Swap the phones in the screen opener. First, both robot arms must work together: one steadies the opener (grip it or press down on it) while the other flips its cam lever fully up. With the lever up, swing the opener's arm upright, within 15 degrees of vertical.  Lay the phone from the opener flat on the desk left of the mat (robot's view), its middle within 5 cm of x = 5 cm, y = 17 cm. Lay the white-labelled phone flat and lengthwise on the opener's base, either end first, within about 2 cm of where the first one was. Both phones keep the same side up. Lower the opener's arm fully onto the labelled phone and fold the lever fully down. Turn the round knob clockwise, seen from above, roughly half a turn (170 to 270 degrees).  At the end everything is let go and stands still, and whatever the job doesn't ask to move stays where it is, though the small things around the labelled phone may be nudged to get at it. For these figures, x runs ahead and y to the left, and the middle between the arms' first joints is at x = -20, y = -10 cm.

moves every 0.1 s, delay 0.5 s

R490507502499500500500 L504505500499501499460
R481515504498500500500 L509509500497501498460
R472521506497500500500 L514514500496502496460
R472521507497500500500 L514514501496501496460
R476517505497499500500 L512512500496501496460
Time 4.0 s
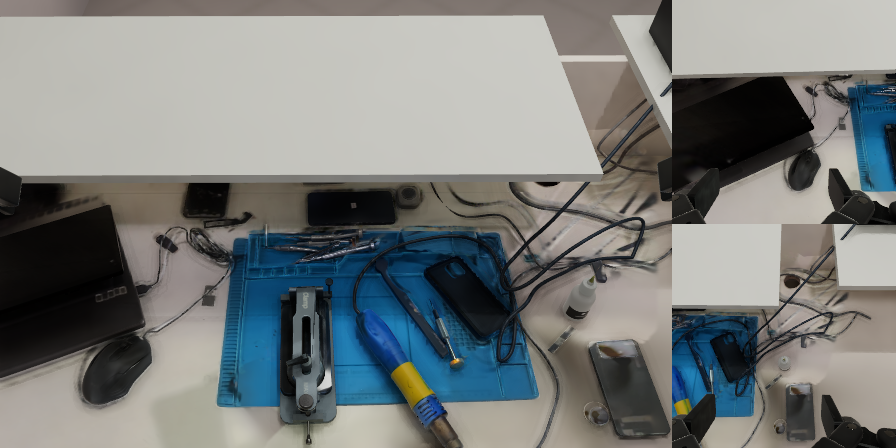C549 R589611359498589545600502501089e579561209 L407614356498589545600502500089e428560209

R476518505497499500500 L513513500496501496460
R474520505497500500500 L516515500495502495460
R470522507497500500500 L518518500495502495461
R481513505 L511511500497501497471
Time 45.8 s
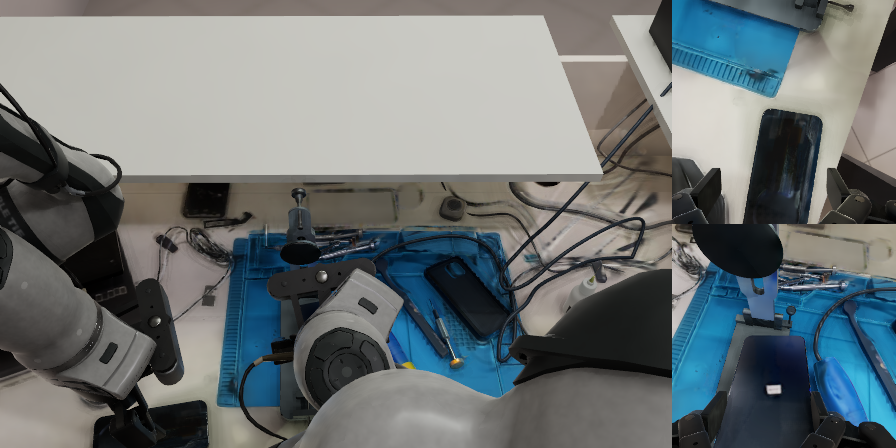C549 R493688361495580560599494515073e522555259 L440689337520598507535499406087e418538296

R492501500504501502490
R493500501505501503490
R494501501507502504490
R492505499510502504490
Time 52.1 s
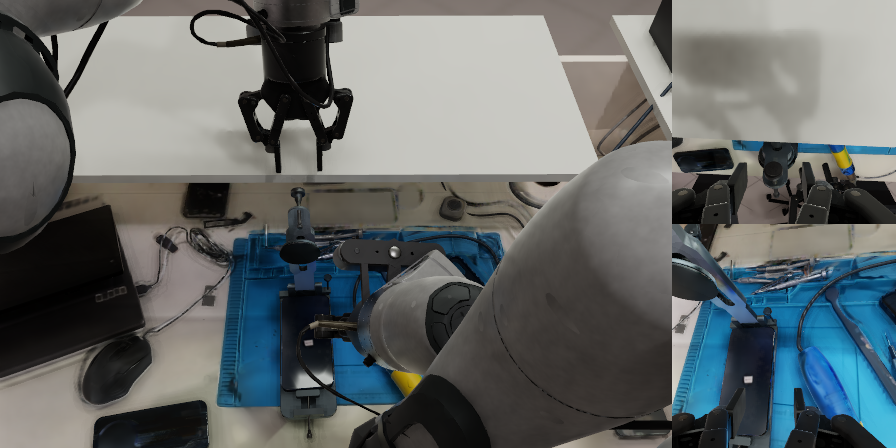C549 R505677359473586543596524511035e559538282 L486640397502593464600500506050e437550317

R516497497487491512500
R514497501487491513500
R513497502487491512500e525513501
R507498501492494506500e507504502
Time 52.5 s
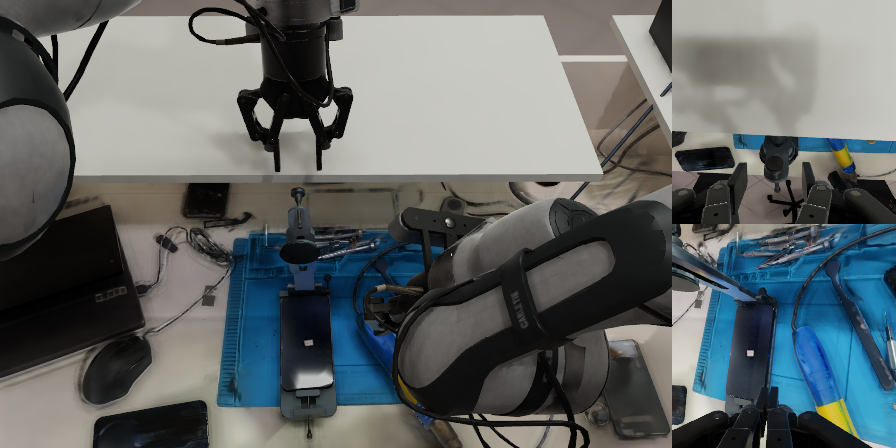C549 R513674356455587520589543515000e596539290 L486640396502593464600500506050e437550315

R504497504493495505500
R504499501492495504500
R508498505491494507500
R504497505495496504500
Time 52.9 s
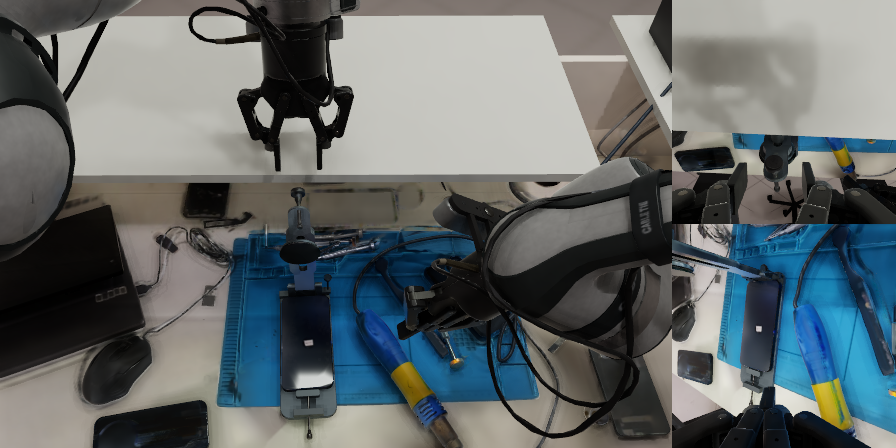C549 R520673356438579497578561515000e614546289 L486640396502593464600500505050e437550315

R500499501495496502500
R500499502494496502500
R504497506493495503500
R505497507493495504500
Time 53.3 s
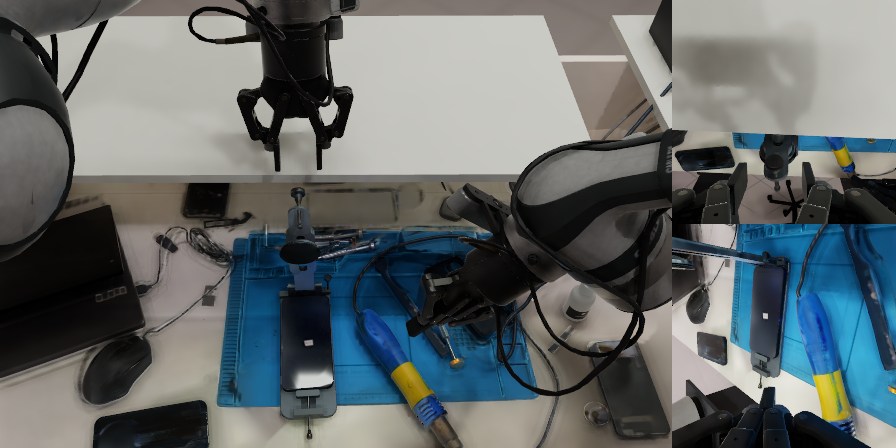C549 R523672357433573485571569513000e617548292 L486640396502593464600500505050e437549315

R501499503495496502500
hold
hold
hold
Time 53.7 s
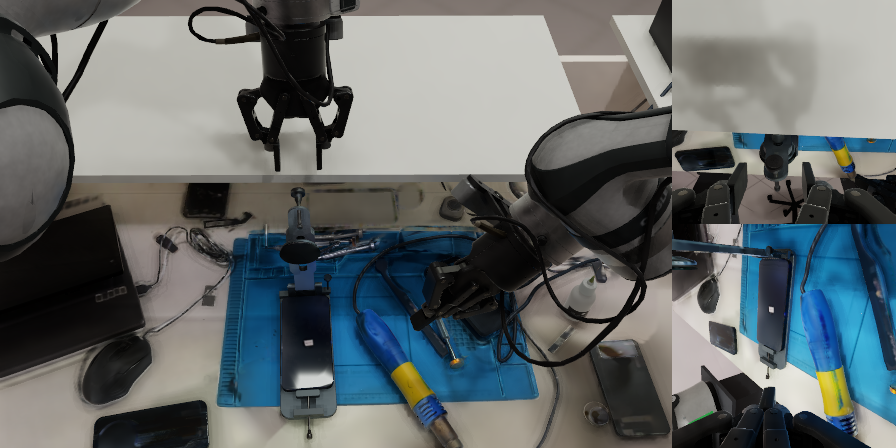C549 R524671359431568475568573511000e618550296 L486639396502593464600500505050e437549315

hold
hold
hold
hold
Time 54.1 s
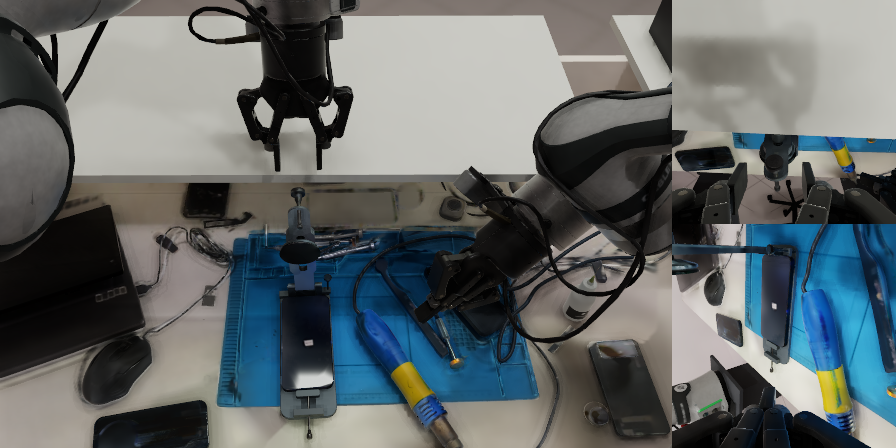C549 R524671359431565470566575510000e619552299 L486639396502593464600500505050e437549315

hold
L499509495
L498518490501500500500
L499521491
L500516494
L501508498501500500460
L501505499501500500460
L501502500501500500460
L500501500500500500463
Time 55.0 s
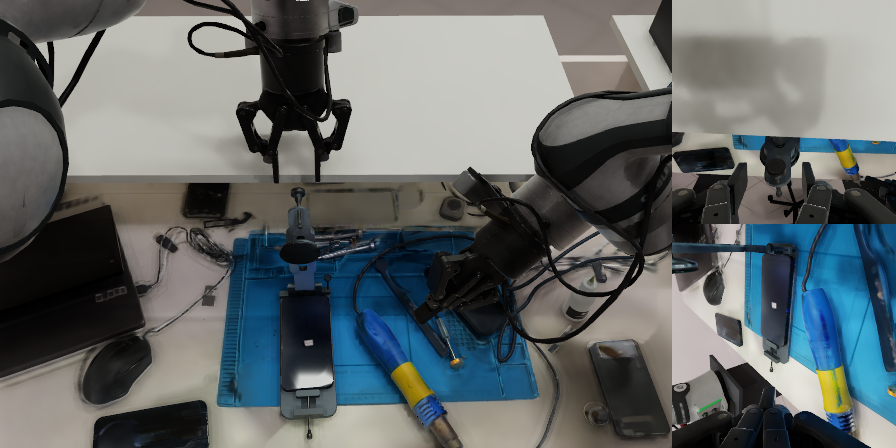C549 R524671359431566470566574511000e618552299 L485645393502593464600500505050e437548314

L500501500500500500473
L500501499501500500481
L500500495503500500481
L501500491506500500481
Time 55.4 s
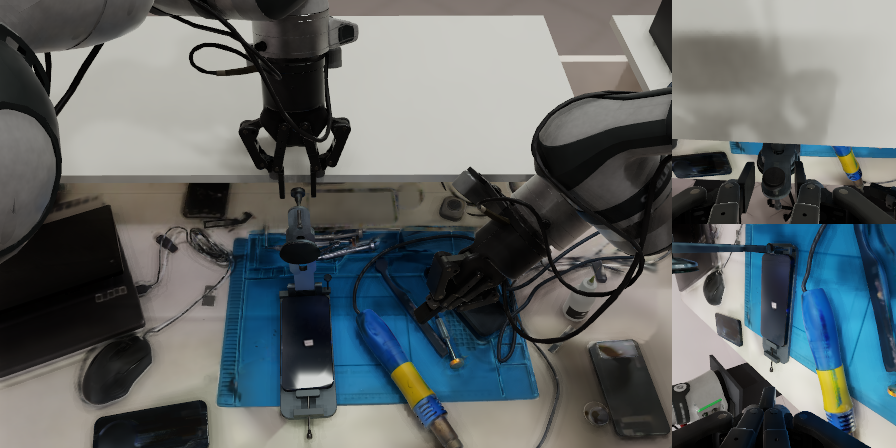C549 R524671359431566470566574511000e618552299 L485647392502594465600500505028e437548313

L501501483510500501490
L502501477513500501490
L502503472517500501490
L502505469518499501490
